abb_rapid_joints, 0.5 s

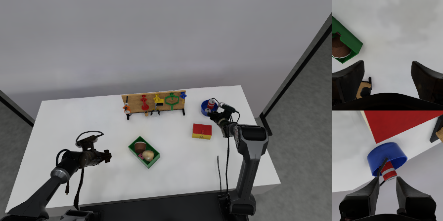R joints -14 126 -55 -20 -28 41, 497 -341 97, 80 4 -60, 27 87 42, 27. L joints -10 73 -35 2 34 -16, 254 264 182, 36 -7 -93, -8 99 -11, 72. Camera -89 -33 1042, 56 -3 -83, -8 -100 -2
T_ROB_R: MoveAbsJ [-14.4,125.8,-55.5,-20.0,-28.3,41.0], vmax, fine, tool0;
T_ROB_R: g_MoveTo 26.9;
T_ROB_L: MoveAbsJ [-10.5,73.0,-34.6,1.9,34.4,-15.9], vmax, fine, tool0;
T_ROB_L: g_MoveTo 72.0;

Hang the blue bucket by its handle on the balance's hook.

T_ROB_R: MoveAbsJ [-15.5,139.5,-51.7,-9.0,-63.1,24.3], vmax, fine, tool0;
T_ROB_R: g_MoveTo 26.1;
T_ROB_L: MoveAbsJ [1.2,52.7,-21.7,-0.9,28.2,-8.8], vmax, fine, tool0;
T_ROB_L: g_MoveTo 71.8;
